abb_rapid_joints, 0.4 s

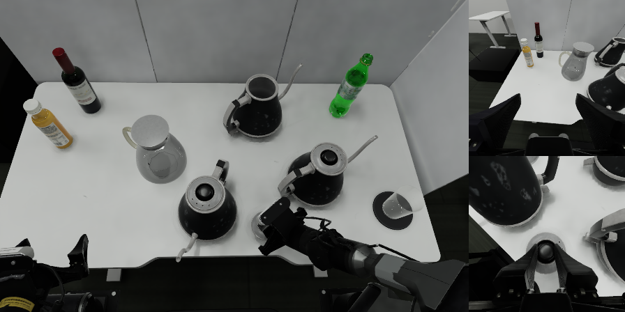R joints 46 82 -18 19 -4 -19, 200 -116 60, 43 41 -80, 68 -73 -1, 29. L joints 1 0 -27 3 62 -4, 113 316 235, 83 7 -55, 8 -100 1, 100. Camera -3 2 850, 45 -4 -89, 0 -100 4
T_ROB_R: MoveAbsJ [45.7,82.2,-17.8,19.0,-4.3,-19.1], vmax, fine, tool0;
T_ROB_R: g_MoveTo 29.3;
T_ROB_L: MoveAbsJ [1.3,0.4,-26.6,3.1,61.9,-4.0], vmax, fine, tool0;
T_ROB_L: g_MoveTo 100.2;

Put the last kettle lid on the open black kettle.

T_ROB_R: MoveAbsJ [45.8,81.1,-18.7,20.1,-5.9,-20.6], vmax, fine, tool0;
T_ROB_R: g_MoveTo 24.6;
T_ROB_L: g_MoveTo 101.2;
